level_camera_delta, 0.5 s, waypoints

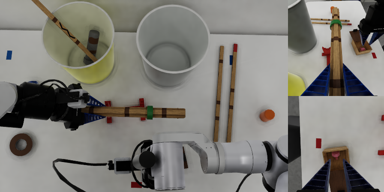R 3 958 24, -24 97 -2, -6 1 100, 32. L -117 862 168, 82 57 -2, -2 0 -100, 28. Camera 1034, 0 97 24, 100 0 0

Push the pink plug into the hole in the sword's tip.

R502508497503485488499 L500500500500500500484
